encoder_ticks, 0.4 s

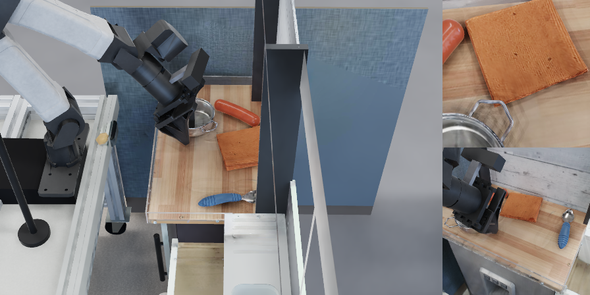R joints 24 67 26 -13 23 26, 247 56 16, 65 -14 -75, -18 -98 4, 49. Camera 329 -830 881, -1 70 -72, 100 1 0
2321,2814,2346,1897,2312,2343,49

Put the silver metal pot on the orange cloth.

2310,2809,2329,1939,2290,2326,0
